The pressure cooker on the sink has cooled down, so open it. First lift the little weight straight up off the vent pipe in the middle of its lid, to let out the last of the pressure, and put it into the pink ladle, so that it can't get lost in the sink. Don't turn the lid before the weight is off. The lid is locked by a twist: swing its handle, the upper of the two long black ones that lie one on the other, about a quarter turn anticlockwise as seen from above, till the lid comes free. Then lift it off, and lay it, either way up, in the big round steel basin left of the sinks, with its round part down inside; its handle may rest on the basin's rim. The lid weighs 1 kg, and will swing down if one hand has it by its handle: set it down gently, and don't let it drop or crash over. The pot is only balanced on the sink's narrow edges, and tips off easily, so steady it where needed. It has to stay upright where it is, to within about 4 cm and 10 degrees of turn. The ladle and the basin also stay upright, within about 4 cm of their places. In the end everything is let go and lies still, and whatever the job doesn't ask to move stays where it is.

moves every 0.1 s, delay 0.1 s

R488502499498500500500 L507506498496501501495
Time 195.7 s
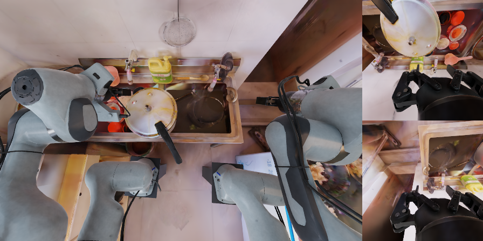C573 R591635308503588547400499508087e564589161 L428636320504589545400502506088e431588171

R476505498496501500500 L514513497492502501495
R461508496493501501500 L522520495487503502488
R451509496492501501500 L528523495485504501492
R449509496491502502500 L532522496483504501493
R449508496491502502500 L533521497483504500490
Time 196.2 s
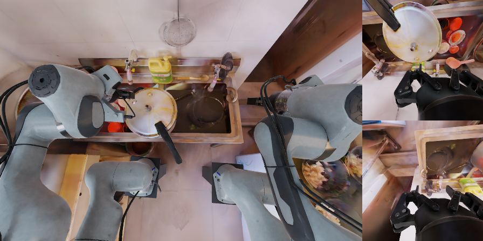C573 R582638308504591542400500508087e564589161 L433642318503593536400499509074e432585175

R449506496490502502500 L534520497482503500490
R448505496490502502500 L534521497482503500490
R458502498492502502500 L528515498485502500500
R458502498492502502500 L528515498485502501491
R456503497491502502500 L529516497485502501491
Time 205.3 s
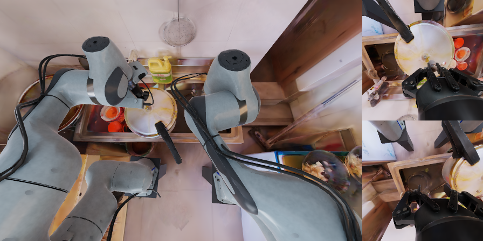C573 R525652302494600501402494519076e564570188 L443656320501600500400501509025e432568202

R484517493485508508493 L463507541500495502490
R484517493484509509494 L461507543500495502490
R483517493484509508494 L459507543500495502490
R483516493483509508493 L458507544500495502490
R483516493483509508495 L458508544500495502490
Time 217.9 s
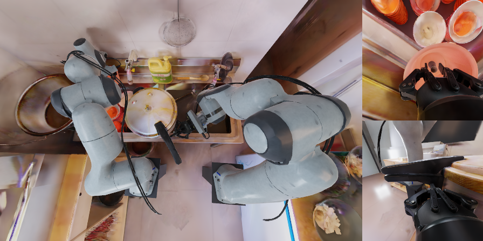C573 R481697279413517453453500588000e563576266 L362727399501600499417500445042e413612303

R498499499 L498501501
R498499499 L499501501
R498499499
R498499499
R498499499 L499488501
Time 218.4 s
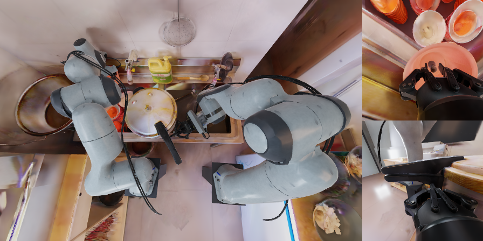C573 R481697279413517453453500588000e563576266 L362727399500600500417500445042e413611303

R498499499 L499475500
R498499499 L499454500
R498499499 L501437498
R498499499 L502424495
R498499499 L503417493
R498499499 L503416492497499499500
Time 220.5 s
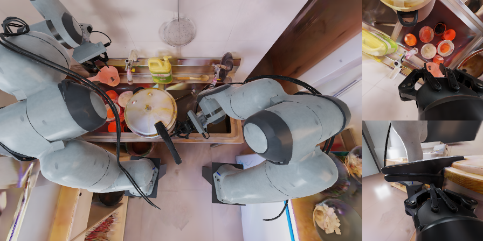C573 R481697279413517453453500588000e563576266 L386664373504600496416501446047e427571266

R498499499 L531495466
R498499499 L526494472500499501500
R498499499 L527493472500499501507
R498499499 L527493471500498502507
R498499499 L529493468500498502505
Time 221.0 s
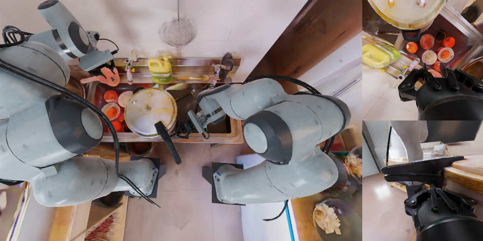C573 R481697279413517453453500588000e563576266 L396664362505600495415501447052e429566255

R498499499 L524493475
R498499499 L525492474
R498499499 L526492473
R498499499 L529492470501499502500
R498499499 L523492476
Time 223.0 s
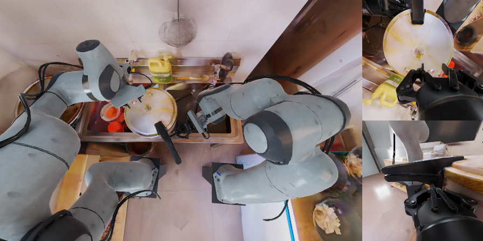C573 R481697279413517453453500588000e563576266 L438665316505599490414499448066e433566207

R498499499 L529486476
R498499499 L530486475
R498499499 L531486473501497499500
R498499499 L535486469
R498499499 L529486475500498499500
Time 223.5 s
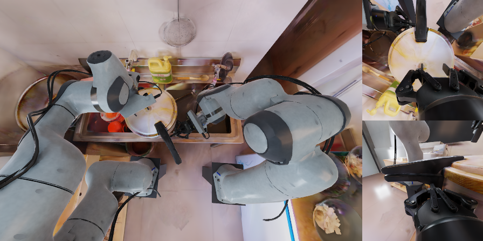C573 R481697279413517453453500588000e563576266 L447665306506599489414499449066e433570197

R498499499 L530486474
R498499499 L532486473
R498499499 L536486470
R498499499 L530486475
R498499499 L530486474501498500507
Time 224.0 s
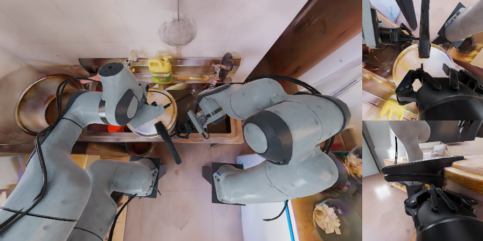C573 R481697279413517453453500588000e563576266 L459665293506599488414499449066e430576186

R498499499 L532486472500498499507
R498499499 L535486470500498499505
R498499499 L531486475
R498499499 L528486477
R498499499 L525486480
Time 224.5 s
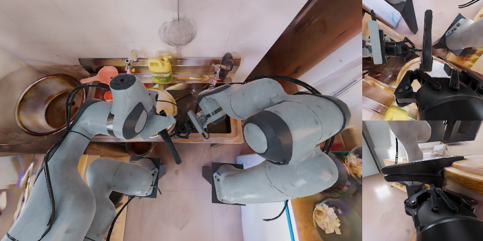C573 R481697279413517453453500588000e563576266 L468665283507599487414499449073e426582179

R498499499 L524486482
R498499499 L522486484500498500500
R498499499 L519486487
R498499499 L517486489
R498499499 L516486491
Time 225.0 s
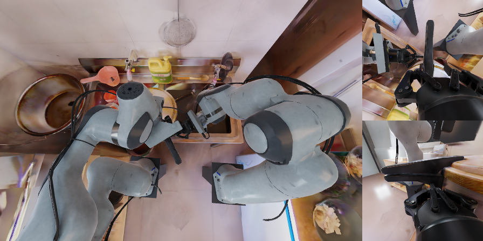C573 R481697279413517453453500588000e563576266 L473664277508599486414500449073e424585176

R498499499 L515487491
R498499499 L515487492e503506493
R498499499 L515487491e503506493
R498499499 L513486493
R498499499 L511486495
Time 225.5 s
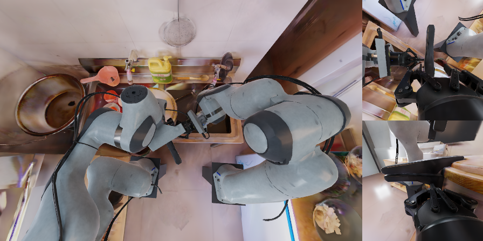C573 R481697279413517453453500588000e563576266 L476665274508599486414499449073e423587174

R498499499 L509486497
R498499499 L508487498
R498499499 L508487498
R498499499 L508487499
R498499499 L508487499
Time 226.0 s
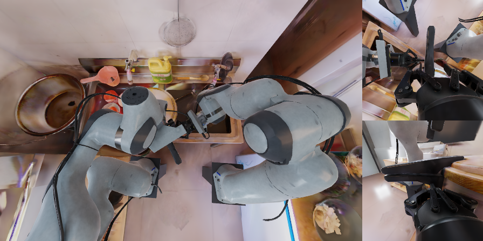C573 R481697279413517453453500588000e563576266 L477664274508599486415500448073e423588173

R498499499 L506489500
R498499499 L504493501
R498499499 L501497501
R498499499
R498499499
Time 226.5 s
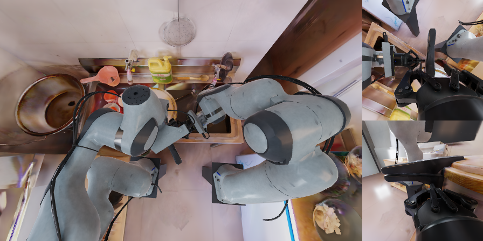C573 R481697279413517453453500588000e563576266 L478661273508599487415500448073e423588173

R498499499
R498499499
R498499499
R498499499
R498499499
R498499499
R498499499
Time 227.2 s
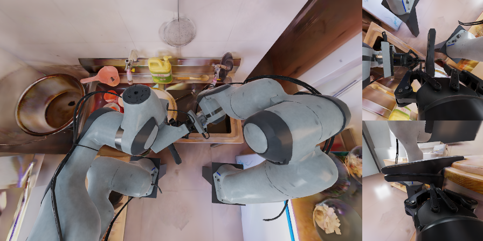C573 R481697279413517453453500588000e563576266 L478661273507599486415499447073e424587174

R498499499
R498499499
R498499499 L500509501
R498499499 L500518501500501499500
R498499499 L500531500
R498499499 L500539501
R498499499 L500536500
R498499499 L500533500501503499493
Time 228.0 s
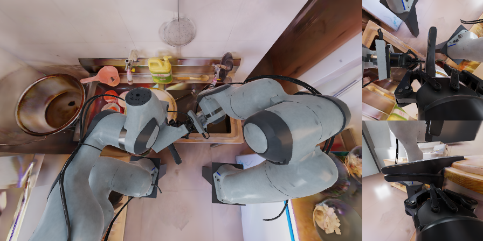C573 R481697279413517453453500588000e563576266 L478668273508599485416499446073e424586174

R498499499 L501529500502503499493
R498499499 L501526500502503499495e502499501
R498499499 L502523500502503499500e502500500
R498499499 L501518500502503500500
R498499499 L500516501502502500500
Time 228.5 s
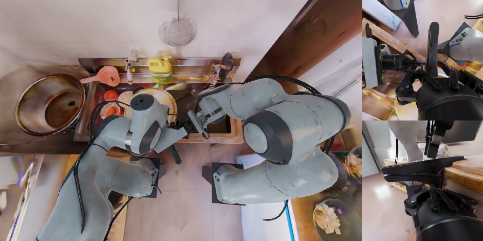C573 R481697279413517453453500588000e563576266 L478676273508598484415499447066e425585176

R498499499 L499515502
R498499499 L499515502
R498499499 L499515502502502499500
R498499499 L500515501502502499500
R498499499 L500513501502502499500e504501498
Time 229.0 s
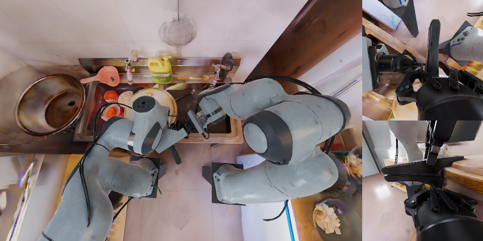C573 R481697279413517453453500588000e563576266 L477680273508598484415499447066e426584177

R498499499 L500510501502502499500e504502497
R498499499 L499507502502502500500
R498499499 L498506503503502500500
R498499499 L499505503
R498499499 L499505502
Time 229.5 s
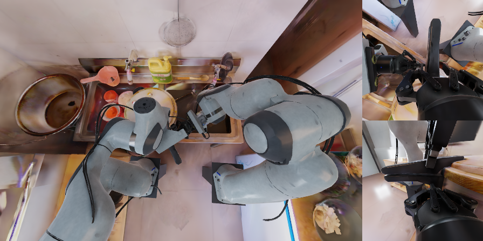C573 R481697279413517453453500588000e563576266 L478681273508598484415499448066e427584177

R498499499 L498504502
R498499499 L498503501
R498499499
R498499499
R498499499
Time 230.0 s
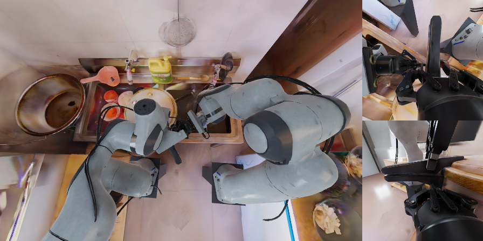C573 R481697279413517453453500588000e563576266 L478683273508599486414500449066e427584176

R498499499 L500499500500500500460
R498499499 L500499500500500500460
R498499499 L500500499499500500460
R498499499 L500500499499500500460
R498499499 L500500499499500500460
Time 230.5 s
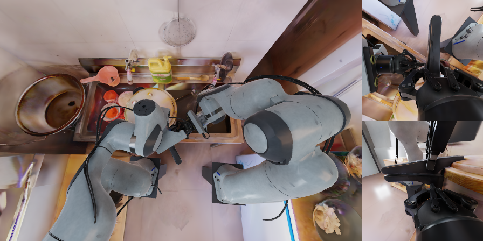C573 R481697279413517453453500588000e563576266 L477682273508599487414500449044e427585176

R498499499 L501500499499500500460
R498499499 L501500499499500500460
R498499499 L501500499499500500460
R498499499
R498499499
R498499499
R498499499
R498499499 L504500502499497500490
R498499499 L507500504499495500490
R498499499 L510500506499493500490
R498499499 L514500508499490500490
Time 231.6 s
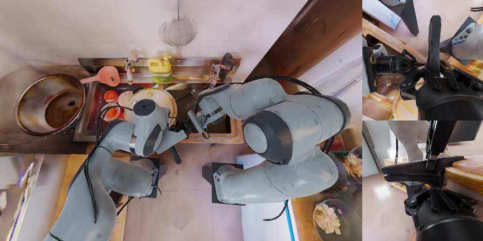C573 R481697279413517453453500588000e563576266 L477682273508599487414500449042e427585176

R498499499 L516500511499488500490
R498499499 L519500513499487500490
R498499499 L521500514499486499490e517483518
R497499498 L523500516500485499490e518482520
R497498497 L524500518500485499490
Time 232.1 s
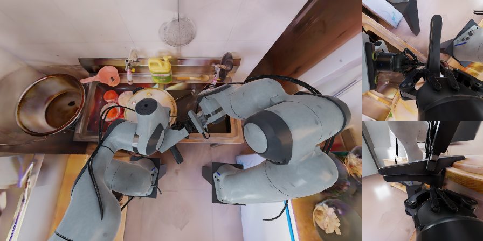C573 R482697280413518454453500588000e563576266 L479682275508599487417499444042e430584176

R496498496 L524500518500485499490
R495498495 L524500519500485498490
R494497494 L524499519500486498490
R494497493 L523499518500487498490
R493496493 L524499519500487497490
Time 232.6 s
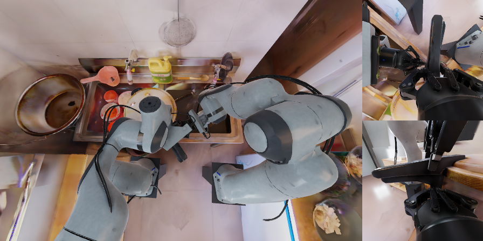C573 R482697281413518455454500589000e563576266 L482682277508599487423498436043e435582178

R493496493 L524499520501487497490e515484521
R493496493 L524499520501487497490e515485521
R493496492 L522499519501488497490
R493496492 L520499517501490497490
R493496492 L519499515501491497490
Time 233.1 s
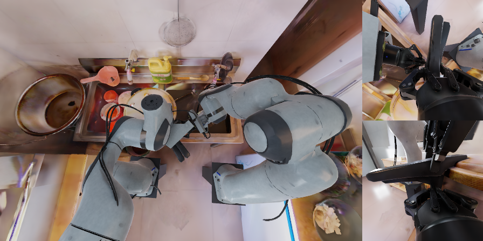C573 R483697281413518455454500589000e563576266 L484683278509599487427498432043e438580180

R493496492 L518499514501492498490
R493496492 L517499513501493498490
R493496492 L516499512501494498490
R493496492 L515499512501495498490
R493496492 L514499511501495498490
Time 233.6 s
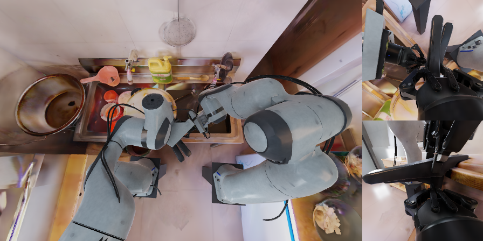C573 R483697281413518455454500589000e563576266 L485682279510599488429498429043e439580181

R493496492 L514499511501495498490
R493496492 L513499510501496498490
R493496492 L513499510501496498490
R493496492 L513499509501496498490
R493496492 L512499509501496498490
R492496491 L514499511501495499490
R491496491 L515499512501494499490
R490496490 L516499514501493499490
R489496490 L517500515501492499490
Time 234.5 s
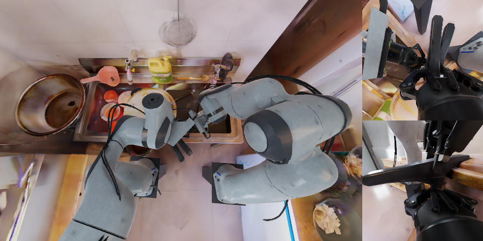C573 R483697281413518455454500589000e563576266 L486682280510599488431498428043e439579182

R489496489 L517500516501491498490
R488496489 L518499517501491498490
R488496489 L517499516501492498490
R488496489 L516499514501493498490
R488496489 L515499513501493498490e507491514
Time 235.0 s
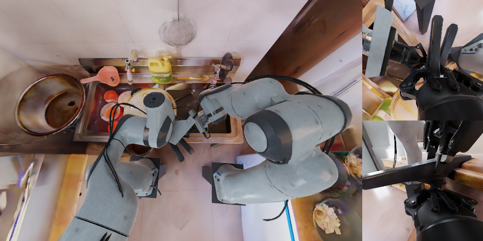C573 R482697281413518455454500589000e563576266 L487682281511599488433498426043e440578183

R488496489 L514499513501494498490
R488496489 L514500512501495499490
R488496489 L513499511501495499490
R489496489 L512500510501496499490
R489496489 L512500510501496499490
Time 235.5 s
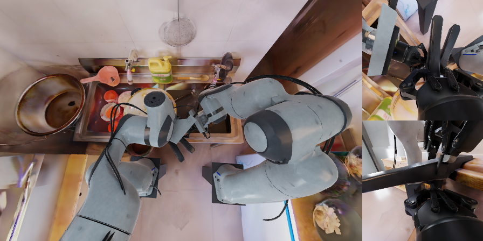C573 R482697281413518455454500589000e563576266 L488682282511599488435499424043e441578183

R489496489 L511499509501497499490
R489496489 L511499509501497499490
R489496489 L511500509501497499490
R489496489 L511500508501497499490
R489496489 L513500511501495499490
R489496489 L514500513501494499490
R489496489 L514500513501494499490
R489496489 L515500514501493499490
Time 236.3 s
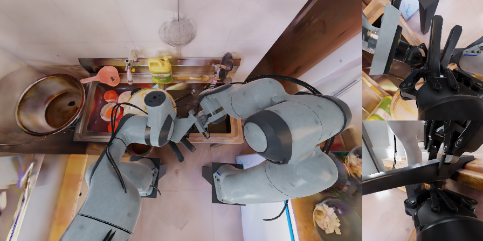C573 R482697281413518455454500589000e563576266 L488682283512599489436499423043e442578184

R489496489 L515500516501492499490
R489496489 L514500514501493499490
R490496490 L513500512501494499490
R490496490 L511500510501496499490
R490496490 L510500508500497499490
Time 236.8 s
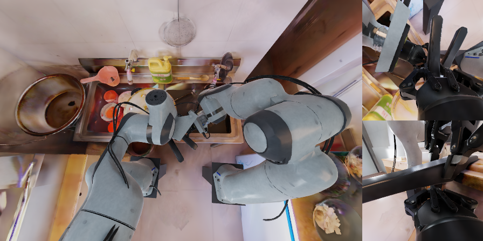C573 R482697281413518455454500589000e563576266 L490682285513599490440499420043e443576186

R491496490 L510500507
R491496490 L510500507
R491496491 L509500506
R491496491 L508500505
R492496491 L507500504
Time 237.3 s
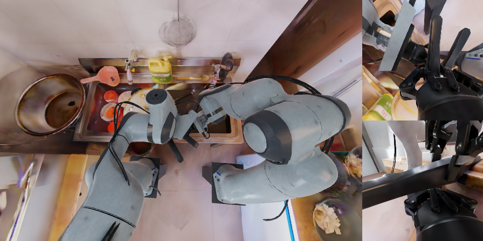C573 R482697281413518455454500589000e563576266 L491682286513599490442500418042e444576187

R492496491 L506500503e503498504
R492496491 L505500502e503499503
R492496492 L505500501
R492496492 L505500500
R492496492 L504500500
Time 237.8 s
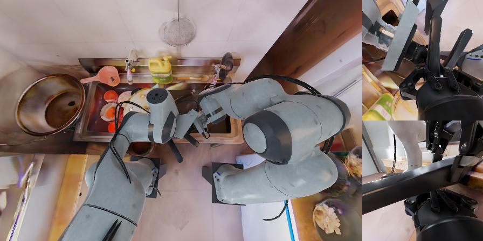C573 R482697280413518455454500589000e563576266 L491682287513599491443500418042e444575187

R492496492 L504500500
R499496496 L505499501500500500490
R506496500 L506499503
R513496504 L507498504500498500490
R519496507 L508497506
R524496510 L508497506500497500490
R522495511 L508497506
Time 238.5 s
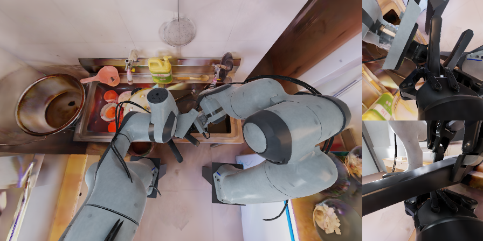C573 R483698280413519454453500588000e563576266 L492682288513599491445500417042e445575188

R522494511 L508496505500498500490
R520494510 L507496505500498500490
R520494510 L507496505500498500490
R520494510 L507496505500498500490
R520493510 L507496505500498500490
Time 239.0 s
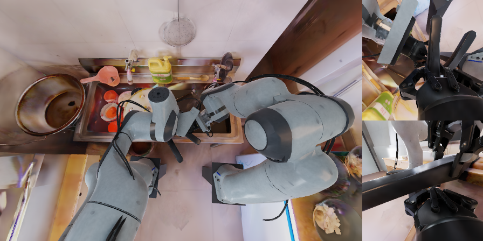C573 R487698283413519454453500588000e564576267 L493682289513599491447500415042e446575189

R520493510 L507496505500498499490e508500503
R518493509 L507496505e508500502
R515493507 L507496504
R513494505 L506496502
R512494504 L505496501
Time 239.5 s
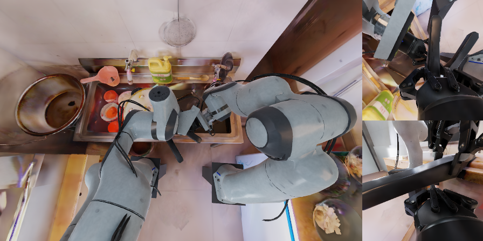C573 R489698284413519454453500588000e565577267 L493682290514599492449500414042e448575189

R512494504 L505496500
R512494504 L505496500
R510494505 L505496500
R507496504 L504496500
R503498502 L504496500
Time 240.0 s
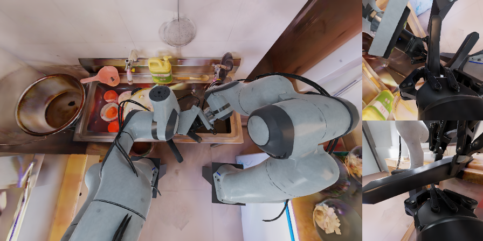C573 R492697285413518453452499588000e567577268 L493682290514599492450500414042e448575189

L504496500
R498500499 L504496500
R497500498 L504496500
R497500498 L504496500
R498500499 L504496500
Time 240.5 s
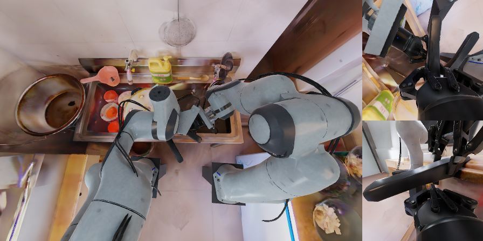C573 R493696285413517453452500588000e567577268 L493682290514599492450500414042e448575190

L504496500
L504496500
L504496500
R510501506503499499500 L505496502499499500490
R520501511505497497500 L505497504499497500490
R533501519507496496500 L506497507500495500490
R541500524508496496500 L506498508500493500490
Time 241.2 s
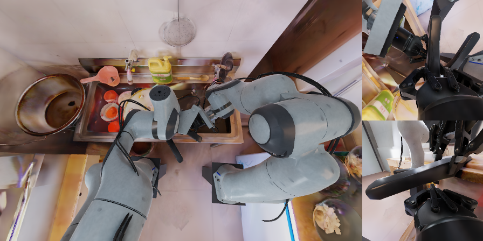C573 R495697286415519451450499587000e568577268 L494682291514599492451500413042e449575190

R543497525508497496500 L506498509500492500490
R544494525508496496500 L506499511500491499490
R545491523509495496500 L506499512500490499490
R545489523510494496500 L506500513500490499490
R533489517507496497500 L505500510500491500490
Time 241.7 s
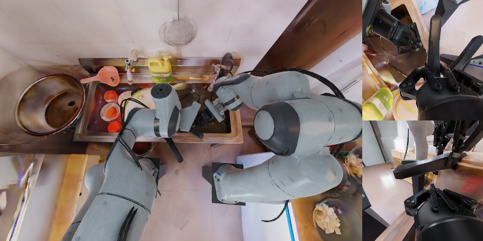C573 R512698296421531448443493582000e571576267 L496682294515599493458500409042e451573193

R533487516508495497500 L505500511500491500490
R535486516510493496500 L505500512500490500490
R540484518512492495500 L506500514500489500490
R531485514509494497500 L504500511500491500490
R532482514510494497500 L505500513500490500490
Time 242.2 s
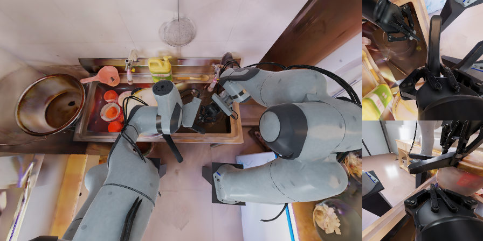C573 R524695302427541445436489576000e573574264 L497682298515599495465500406042e453572196

R535481514512493496500 L505500515500488500490
R537481515513492495500 L505500517500487500490
R540478517514491495500 L505500520499485500490
R541477517515490495500 L505500522499484500490
R539478516514490496500 L505500522499484500490e510496518
